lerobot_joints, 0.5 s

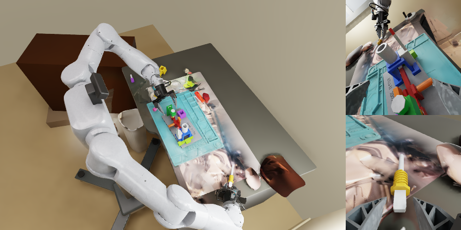R joints -26 -32 -31 -40 91 -28 54, 477 -409 19, 57 60 -56, 73 -69 0, 33. L joints -12 -36 53 -96 -33 -40 -15, 379 82 126, 6 -89 -46, -82 21 -53, 82. Camera 68 -577 1118, 26 51 -82, 89 -45 0
{"right_j1.pos": -26.3, "right_j2.pos": -31.6, "right_j3.pos": -31.1, "right_j4.pos": -39.6, "right_j5.pos": 90.7, "right_j6.pos": -28.0, "right_j7.pos": 54.3, "right_grip.pos": 40, "left_j1.pos": -11.6, "left_j2.pos": -35.9, "left_j3.pos": 53.1, "left_j4.pos": -95.7, "left_j5.pos": -32.8, "left_j6.pos": -40.5, "left_j7.pos": -15.0, "left_grip.pos": 99}

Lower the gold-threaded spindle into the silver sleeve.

{"right_j1.pos": -27.1, "right_j2.pos": -32.7, "right_j3.pos": -30.8, "right_j4.pos": -38.5, "right_j5.pos": 91.0, "right_j6.pos": -28.5, "right_j7.pos": 54.0, "right_grip.pos": 0, "left_j1.pos": -11.6, "left_j2.pos": -35.9, "left_j3.pos": 53.1, "left_j4.pos": -95.7, "left_j5.pos": -32.8, "left_j6.pos": -40.5, "left_j7.pos": -15.0, "left_grip.pos": 100}
